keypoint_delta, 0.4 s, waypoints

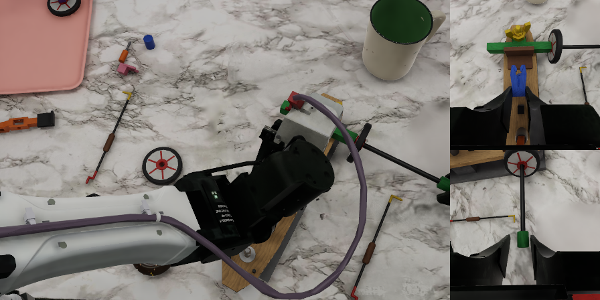R 301 633 222, -80 47 38, 50 15 85, 33. L 74 599 255, 43 50 75, 86 1 -50, 19. Camera 697, -5 91 41, 100 5 0

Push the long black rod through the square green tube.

R499501505498499496502500504 L500500500487500507512501493
